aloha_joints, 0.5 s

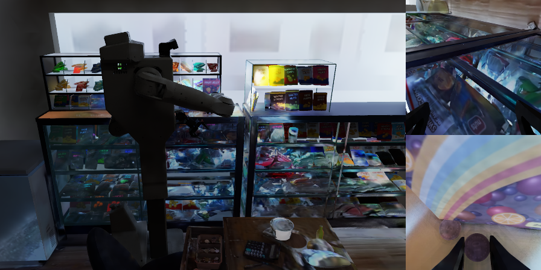R joints -72 -5 95 88 -71 -38 9, 420 373 13, -9 72 -68, 100 3 -9, 26. L joints -39 -3 6 -136 -89 -7 48, 352 248 -100, 75 1 -66, -66 1 -75, 89. Camera 62 -1807 640, 13 93 -34, 99 -14 0
[-0.680, -0.058, 0.108, -2.376, -1.546, -0.115, 0.835, 0.99, -1.262, -0.079, 1.655, 1.543, -1.240, -0.655, 0.154, 0.28]

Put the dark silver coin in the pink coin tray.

[-0.682, -0.056, 0.113, -2.377, -1.541, -0.117, 0.833, 0.99, -1.277, -0.114, 1.625, 1.603, -1.262, -0.703, 0.138, 0.24]
